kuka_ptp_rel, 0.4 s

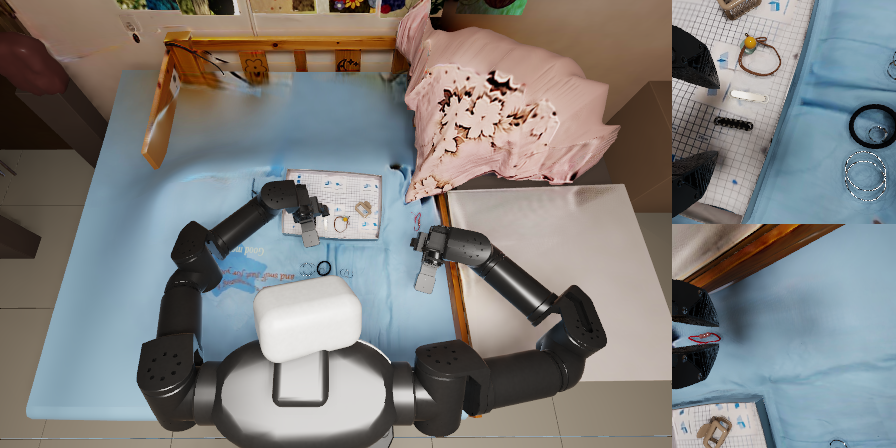R joints -45 -75 57 -117 45 -28 65, 422 -317 200, 34 -3 -94, 26 96 6, 16. L joints -65 16 -76 -58 -48 -30 -62, 557 25 114, 23 -10 -97, -19 97 -14, 62. Camera -1 -46 1320, 40 -1 -91, 0 -100 1

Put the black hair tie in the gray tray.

R: GRIP(17.2)
L: PTP_REL {A1 18.51, A2 12.63, A3 9.73, A4 -29.22, A5 7.36, A6 26.03, A7 -6.70}
L: GRIP(68.5)
